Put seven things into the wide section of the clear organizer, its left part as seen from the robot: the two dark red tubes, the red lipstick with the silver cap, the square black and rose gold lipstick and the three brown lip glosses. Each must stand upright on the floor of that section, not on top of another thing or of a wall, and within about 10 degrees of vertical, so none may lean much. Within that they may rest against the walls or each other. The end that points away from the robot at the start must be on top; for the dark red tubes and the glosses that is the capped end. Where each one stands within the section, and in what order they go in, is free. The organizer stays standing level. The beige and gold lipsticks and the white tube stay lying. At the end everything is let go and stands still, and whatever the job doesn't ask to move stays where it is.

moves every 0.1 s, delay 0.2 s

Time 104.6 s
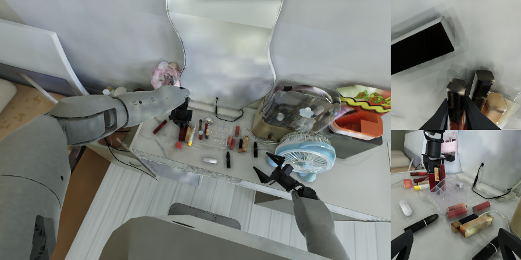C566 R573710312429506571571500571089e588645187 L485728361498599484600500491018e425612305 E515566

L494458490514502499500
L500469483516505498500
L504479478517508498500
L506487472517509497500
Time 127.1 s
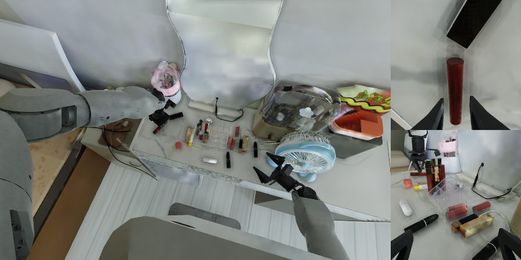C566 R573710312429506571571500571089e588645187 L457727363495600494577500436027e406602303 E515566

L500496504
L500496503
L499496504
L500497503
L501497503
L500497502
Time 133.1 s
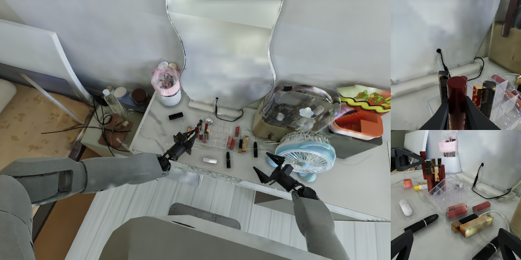C566 R573710312429506571571500571089e588645187 L504705343567507574574500433017e399624268 E515566

L500499504e502503492
L501497503e500502492
L499498501
hold
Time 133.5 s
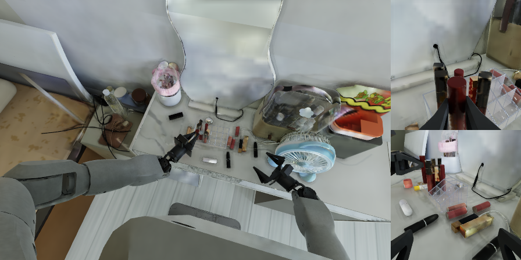C566 R573710312429506571571500571089e588645187 L505707344567507574574500432017e401626267 E515566

hold
L500497502
L500497502
L500498502
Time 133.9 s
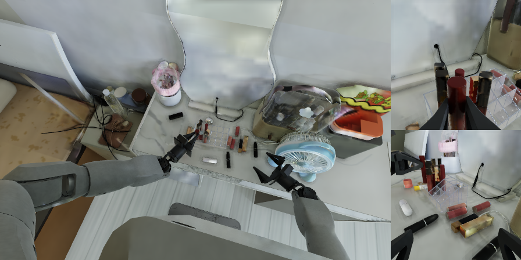C566 R573710312429506571571500571089e588645187 L504707343567507574574500433017e401626266 E515566

L500498501
L501498501
L501498501
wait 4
L497503500
L494508501499499501500
L495511501
L498510501
L501509500e509509488
L502507500e509510485
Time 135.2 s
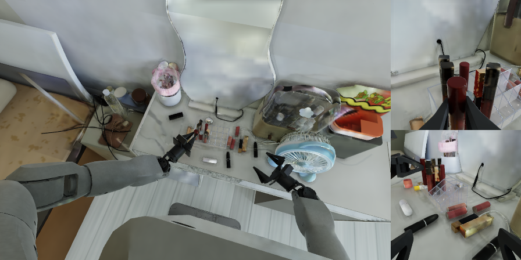C566 R573710312429506571571500571089e588645187 L503711344566508574575501433017e402627265 E515566

L500508496
L500509492
L500506495
hold
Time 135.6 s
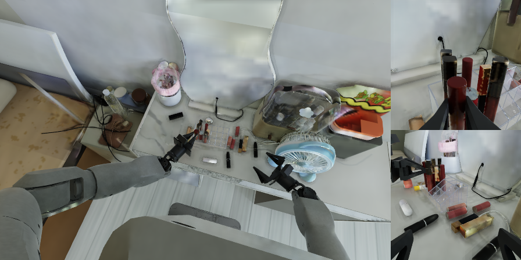C566 R573710312429506571571500571089e588645187 L503714345566508575575500434017e405630262 E515566

Le503503492
L500498500e502502492
L499500498
L500502495
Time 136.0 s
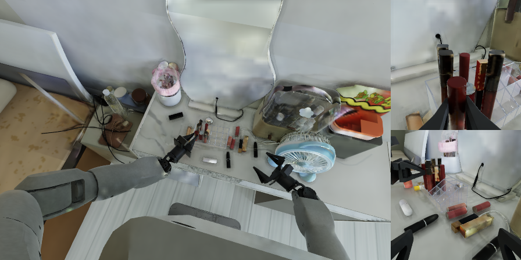C566 R573710312429506571571500571089e588645187 L503714345567507574574500433017e406631261 E515566

L499499500500500500514
L499497504501500500508
L500497503
hold
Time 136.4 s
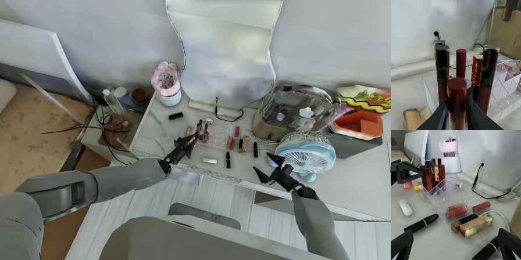C566 R573710312429506571571500571089e588645187 L503715343567508574574500433023e406632260 E515566

L501498499
L501498499
L497498496
L494497493
L487495485
L480492480e480492480
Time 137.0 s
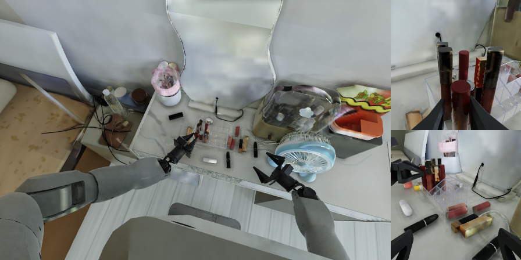C566 R573710312429506571571500571089e588645187 L503715343567508574574500433026e405632259 E515566

L474489477e474488476
L472490473
L477484470496501503534
L477475475494500504534
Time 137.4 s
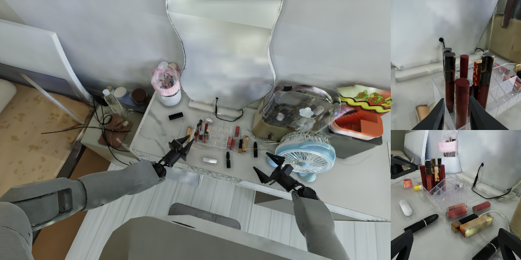C566 R573710312429506571571500571089e588645187 L497710337567506574575500433026e398629254 E515566

L479465480493501506522e457464490
L477462484492500508505e457459493
L485475491495500505500
L493492491498501502500
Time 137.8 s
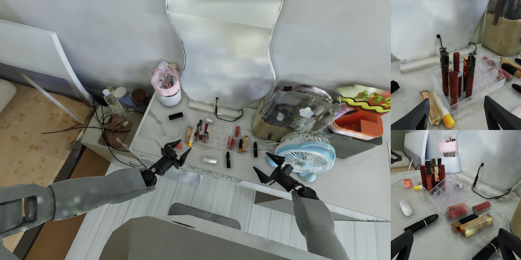C566 R573710312429506571571500571089e588645187 L490701328566517573574500433058e385619250 E515566

L498502497
L501501497
hold
hold
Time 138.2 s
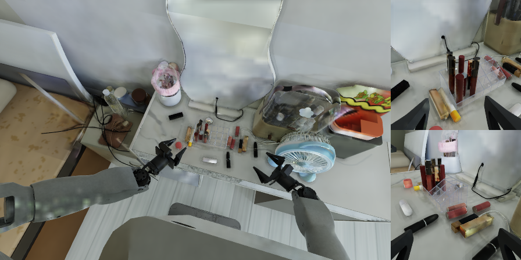C566 R573710312429506571571500571089e588645187 L487696326566521573574500433059e379613249 E515566

hold
R497499494
R495498487
R494497484
R494501480
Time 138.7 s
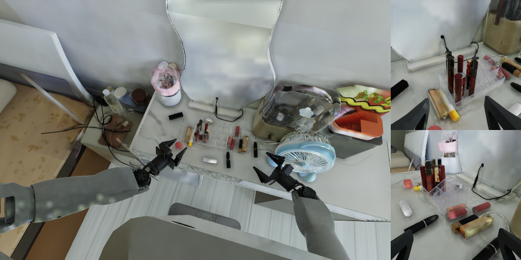C566 R573709312429505571571499571089e588645186 L487697326566521572574500433059e379613249 E515566

R496501481
R497499485
R498497489
R499498494
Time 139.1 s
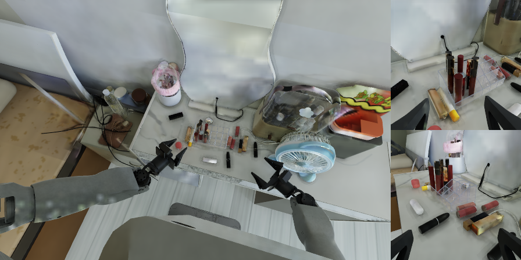C566 R570709305429505570571500571089e587644180 L487697326566521572574500433059e379613249 E515566

R500498495
R499498494 L500498500
R499497493 L500498500
R499498492
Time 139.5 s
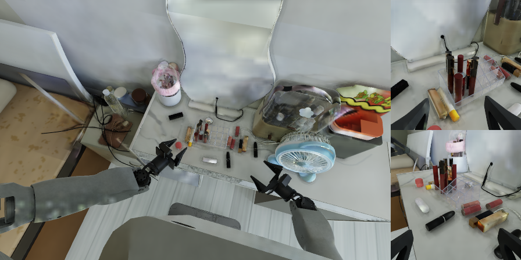C566 R569709302429505570571500571089e587643177 L487697326566521572574500433059e379613249 E515566

R498500492e494498493
R500499495e494499496
R500498499
R497498500
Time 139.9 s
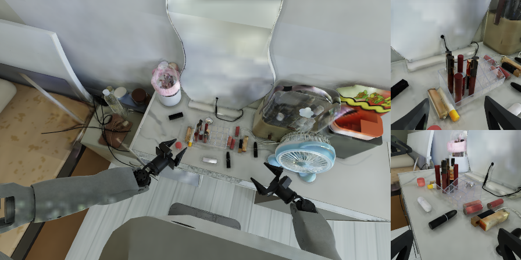C566 R570709300430506571571500571089e586643175 L487697326566521572574500433059e379613249 E515566

R496498500
R497498500
R497498500
R498498500
R499498500
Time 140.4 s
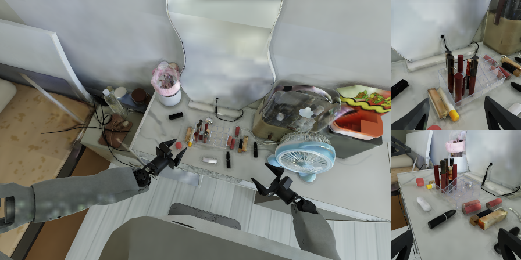C566 R570709299430506571571500570089e585643175 L487697326566521572574500433059e379613249 E515566

hold
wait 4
R501483499495499495481
R503467497489497489481
R506454495488496486489
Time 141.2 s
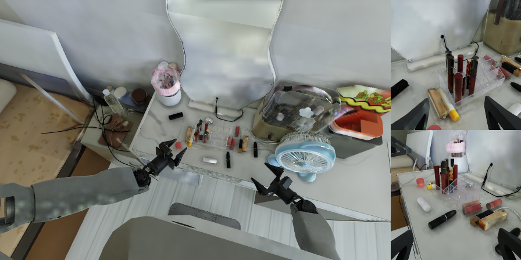C566 R569708300430507571571500571085e586642173 L487697326566521572574500433059e379613249 E515566

R513456493488496485500
R511458494489496485500
R508458494489496486500
R507457495489496486500
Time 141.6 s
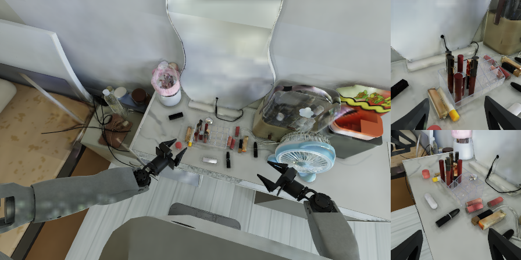C566 R570693299430532564567500574068e595636164 L487697326566521572574500433059e379613249 E515566

R508457495489496485500
R511459497489495484500
R513460499490495484500
R518463503490495484500
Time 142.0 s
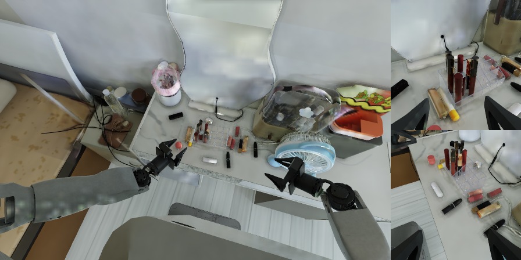C566 R571677296435555552563501578068e608629161 L487697326566521572574500433059e379613249 E515566

R522465507491495484500
R526470510491495484491
R531474512491495484491
R535479516492495484495
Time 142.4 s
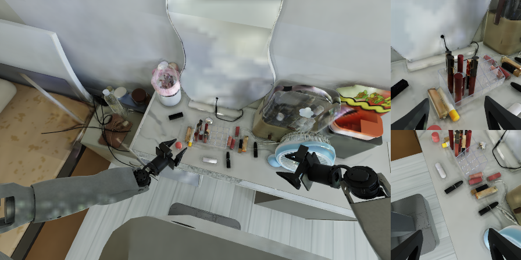C566 R577665296445575537558502582067e623622168 L487697326566521572574500433059e379613249 E515566

R540483519493495484500
R532488515495497488500
R535491516495497488500e524479529
R538492518495496487500
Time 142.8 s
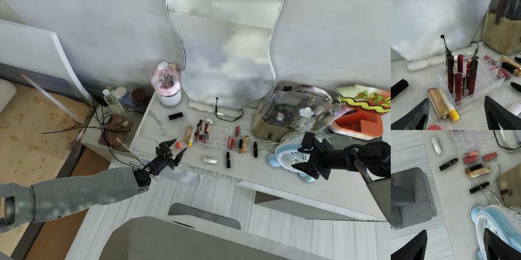C566 R588659300458587524552501586059e637615181 L487697326566521572574500433059e379613249 E515566

R535494516495497489500
R539490520496497488500
R539490520496497488500
R535491518496497489500
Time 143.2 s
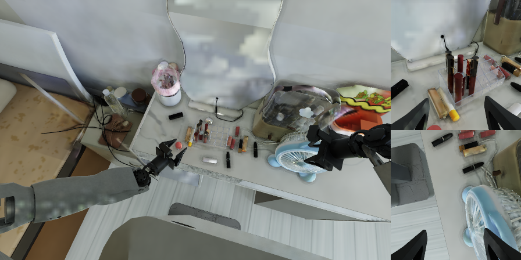C566 R598659304469594514546502589059e644609191 L487697326566521572574500433059e379613249 E515566

R523492513498499493500
R519492511500499494500
R518494508499498494500
R516497505497498495500
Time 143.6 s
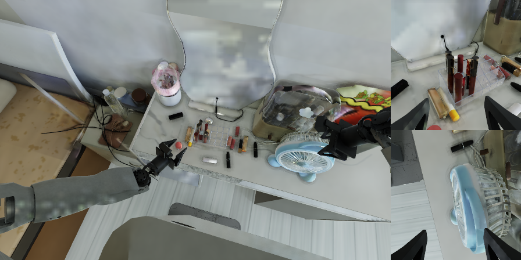C566 R609656309481598509544500590059e648604200 L487697326566521572574500433059e379613249 E515566

R515496507499499496500
R514494508500499496500
R512496505499499496500
R511497504499500497500
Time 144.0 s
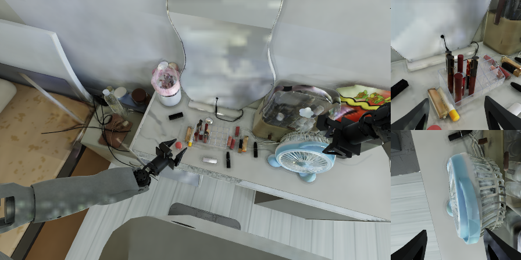C566 R614657311487599505541501591059e649602203 L487697326566521572574500433059e379613249 E515566

R510497504499500498500
R511497504499499497500
R508497503
R505496502
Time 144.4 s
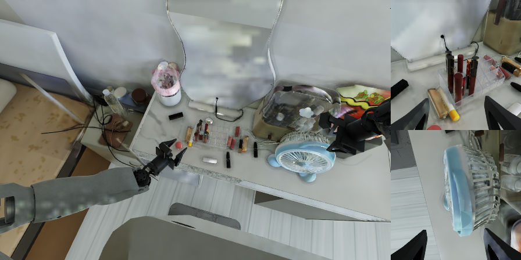C566 R617656312490599504541501591059e650601205 L487697326566521572574500433059e379613249 E515566

R503497501e504493501
R503498500e504493501
R503497501
R502498501
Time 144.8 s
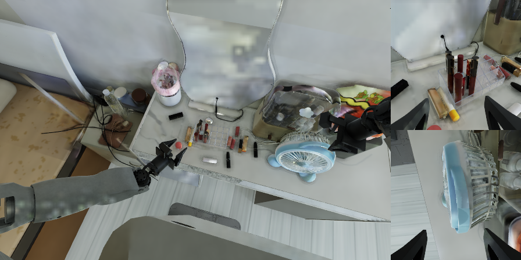C566 R618656312492600503539501592059e650600206 L487697326566521572574500433059e379613249 E515566

hold
hold
hold
hold
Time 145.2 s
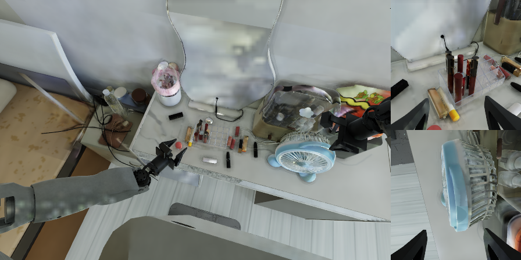C566 R619656313492600503540500592059e651600206 L487697326566521572574500433059e379613249 E515566

R501507502500499500484
R502516503500497500484
R502521504500496500491
R498522504500496501500
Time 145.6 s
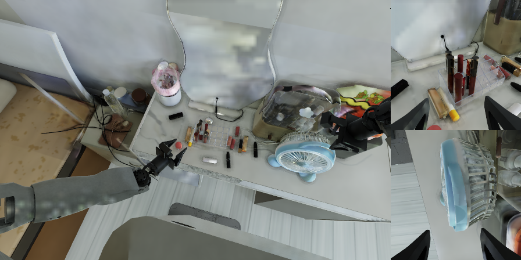C566 R620657313493600504539500592047e651600206 L487697326566521572574500433059e379613249 E515566

R497513503
R498511501
R499511501
R498510501499498500500
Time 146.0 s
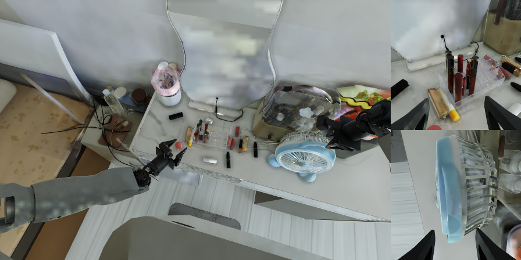C566 R621664315492600504536499593042e649603207 L487697326566521572574500433059e379613249 E515566

R497510500
R497508500
R497507500
R498507501
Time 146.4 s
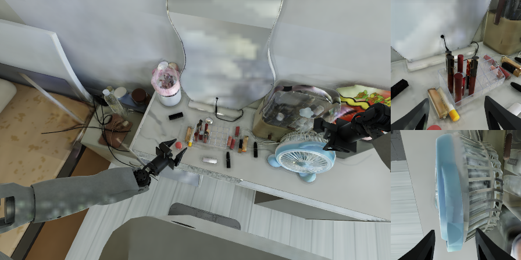C566 R621668315492600503534500594042e648604208 L487697326566521572574500433059e379613249 E515566

R498507501
R497508500
R497505499500500500465
R497503499500500500465
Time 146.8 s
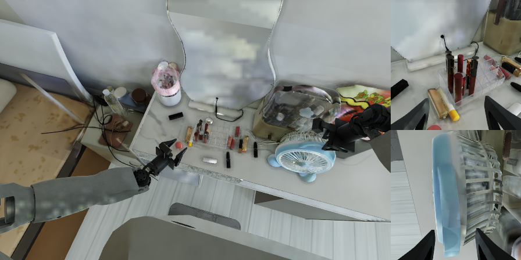C566 R621670315492600503535500594042e647605208 L487697326566521572574500433059e379613249 E515566

R497501499500500500478
R497500500500499500489
R498500500500499500489
R498500500500500500489
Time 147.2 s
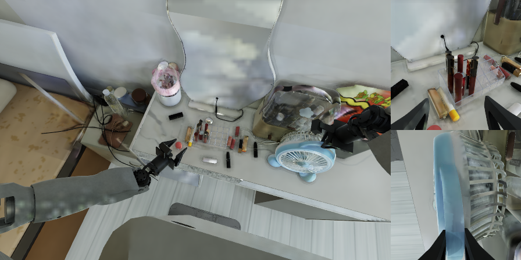C566 R621671315492600503535500594019e647605208 L487697326566521572574500433059e379613249 E515566

R498500500
hold
hold
hold
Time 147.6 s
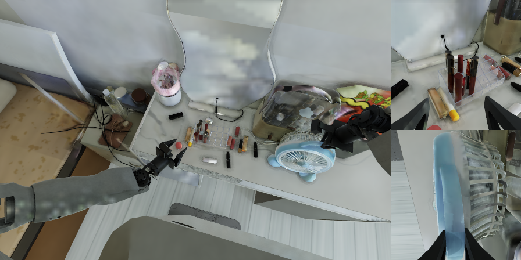C566 R620671315492600503534500594019e647606208 L487697326566521572574500433059e379613249 E515566

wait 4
R499497500
R499495499500499500490
R498494499500497500490
R498493498500496500490
R498493497500495500490
R497494497500494500490
R496494496500493501490
R495494496499493501490
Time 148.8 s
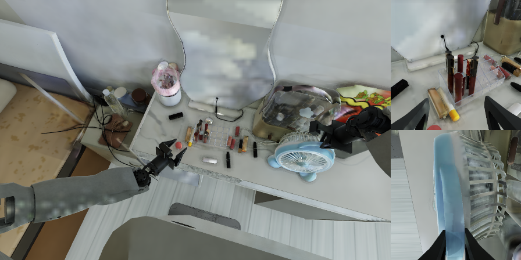C566 R619671315493600503530499595019e647605208 L487697326566521572574500433059e379613249 E515566

R495494496499493501490
R494494495499493500490
R494494494499493501490
R494493495499493501490
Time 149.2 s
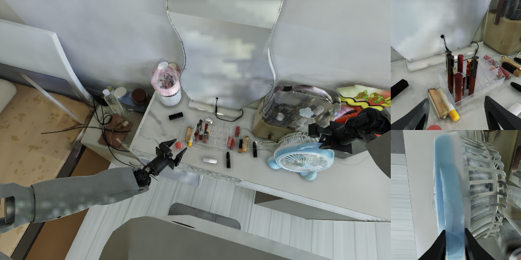C566 R619671314493600504523498597019e647605207 L487697326566521572574500433059e379613249 E515566

R496493496499495501490
R497493497
R498494497
R498494497
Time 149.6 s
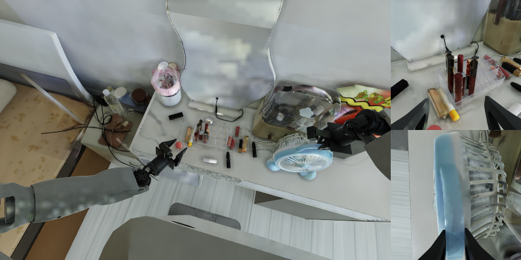C566 R617671313493600503515498599019e648604207 L487697326566521572574500433059e379613249 E515566

R498494497
R498495498
R499496500
R502497501
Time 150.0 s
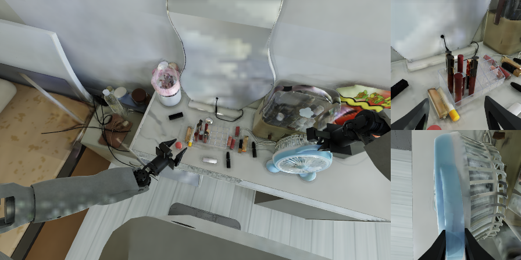C566 R616671312492600502514500599019e648604207 L487697326566521572574500433059e379613249 E515566

R503497502
R503497501
R503497501
R502497501
R502497501
R502498501
R502498501
R502498501
R501498501
R501498501
R501498501
R501498501
R500498500
R500498500
R500498500
R499498501
R499498501
